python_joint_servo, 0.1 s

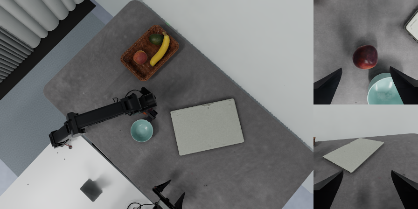R joints 1 1 1 -11 1 6, 240 -306 128, 98 -1 -21, -3 -100 -9, 88. L joints -29 131 125 -74 -1 -30, 424 73 100, 14 -7 -99, 2 -100 7, 87. Camera 382 -54 1199, 9 8 -99, 67 -75 0
right.servo_j([0.014, 0.018, 0.019, -0.190, 0.019, 0.100])
right.gripper.move(0.088)
left.servo_j([-0.506, 2.280, 2.185, -1.292, -0.011, -0.522])
left.gripper.move(0.087)

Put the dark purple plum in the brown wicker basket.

left.servo_j([-0.505, 2.283, 2.160, -1.265, -0.012, -0.518])
left.gripper.move(0.088)
